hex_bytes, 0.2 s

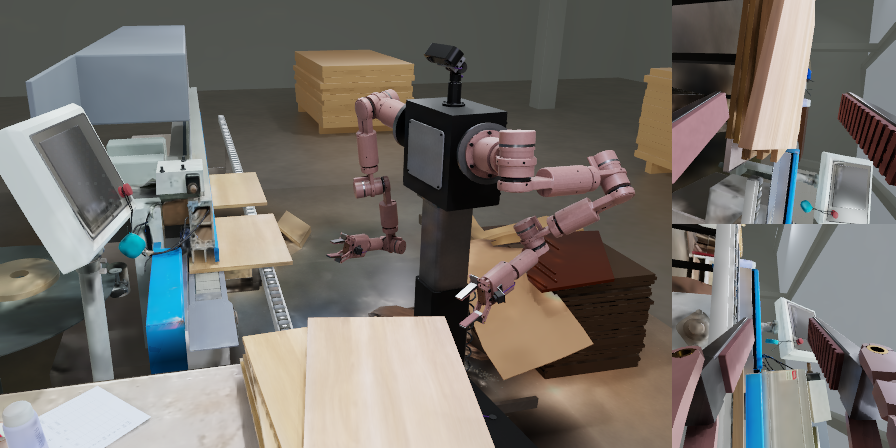R -13 858 2091, -60 -24 -76, 23 -97 11, 44. L 309 755 1422, -75 26 -61, -20 -97 -17, 81. Camera 923, 0 34 94, 100 0 0

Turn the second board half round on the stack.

79E7C890E7DF7857AF736800800800800800800000
